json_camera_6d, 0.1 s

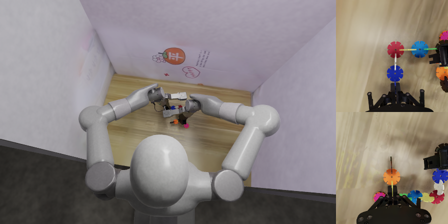R 75 53 1251, -26 36 90, -18 -93 32, 1. L 9 -28 1279, 30 25 92, 18 93 -31, 1. Camera 1261, 0 -32 -95
{"right": {"position": [0.075, 0.053, 1.251], "rotation": [-0.949, 0.084, -0.304, -0.184, -0.930, 0.317], "gripper": 0.001}, "left": {"position": [0.009, -0.028, 1.279], "rotation": [0.937, -0.262, -0.230, 0.184, 0.933, -0.310], "gripper": 0.001}}

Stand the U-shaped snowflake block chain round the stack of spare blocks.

{"right": {"position": [0.090, 0.053, 1.252], "rotation": [-0.915, 0.206, -0.346, -0.318, -0.897, 0.307], "gripper": 0.000}, "left": {"position": [0.011, -0.015, 1.275], "rotation": [0.899, -0.394, -0.189, 0.328, 0.894, -0.305], "gripper": 0.000}}
